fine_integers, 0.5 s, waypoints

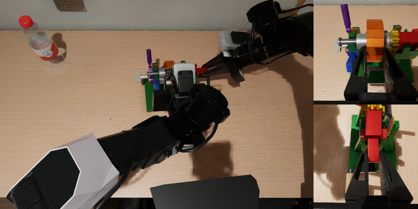R 396 -111 140, 2 83 -56, 100 -2 1, 14. L 363 -11 168, 90 3 -43, -1 -100 -10, 20. Camera 100 56 683, 37 -4 -93, -12 -99 0
39562,-11054,14031,-16520,-16250,-8811,1395,36252,-1059,16841,-25940,981,-16340,1994

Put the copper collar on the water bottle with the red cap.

39556,-11070,13148,-14974,-14752,-10281,764,36384,-2062,18267,-24895,2070,-15758,1868
